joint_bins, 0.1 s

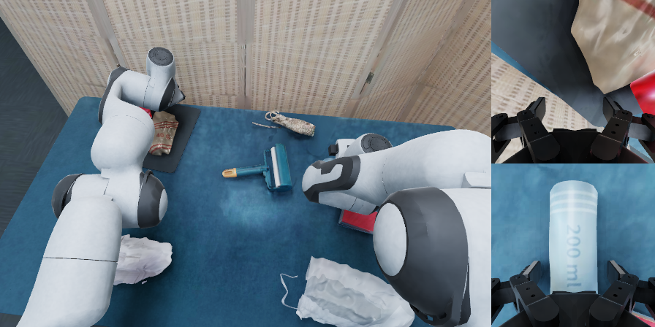R joints 1 25 -1 -133 10 170 -60, 564 -255 28, 20 2 -98, 10 -100 0, 80. L joints 4 81 8 -33 12 131 86, 864 399 24, 29 31 -91, -72 69 0, 70. Camera 116 -18 853, 52 6 -85, 11 -99 0

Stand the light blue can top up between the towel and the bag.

128 129 128 129 128 128 128 239 128 130 128 131 128 126 128 210
